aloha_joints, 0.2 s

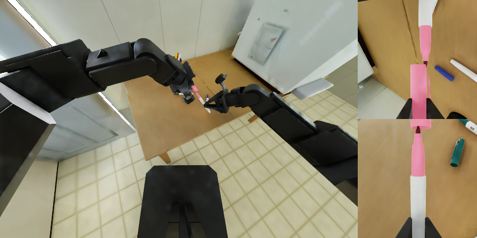R joints -27 41 38 -106 -70 14 56, 505 -106 102, 23 74 -63, 81 -50 -30, 10. L joints 72 -25 -78 105 -19 -55 -13, 566 -31 168, 42 -58 -69, -13 72 -68, 11. Torso joints 100. Base. Camera 220 25 470, 50 -1 -87, -1 -100 0
[1.253, -0.444, -1.361, 1.834, -0.330, -0.958, -0.226, 0.11, -0.465, 0.723, 0.668, -1.843, -1.221, 0.253, 0.983, 0.10, 0.100, 0.000, 0.000, 0.000]

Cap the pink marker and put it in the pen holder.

[1.254, -0.445, -1.364, 1.835, -0.341, -0.955, -0.207, 0.00, -0.473, 0.719, 0.662, -1.848, -1.219, 0.250, 0.974, 0.00, 0.100, 0.000, 0.000, 0.000]
